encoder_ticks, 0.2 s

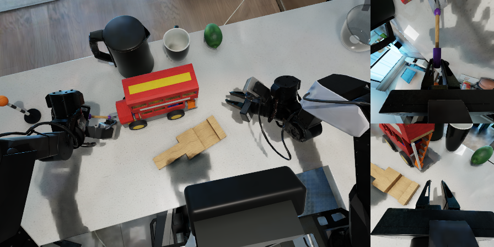R joints 14 127 -39 -69 28 -23, 420 -141 91, 57 65 -50, 76 -65 0, 23. L joints -8 110 -53 -18 19 110, 436 318 115, 55 18 -82, -79 42 -44, 16. Camera 169 52 816, 26 -5 -96, -18 -98 0
2204,3498,1604,1262,2370,1785,23,1953,3298,1448,1843,2260,3304,16

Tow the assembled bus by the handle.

2204,3498,1604,1262,2370,1785,23,1987,3289,1466,1834,2241,3324,0
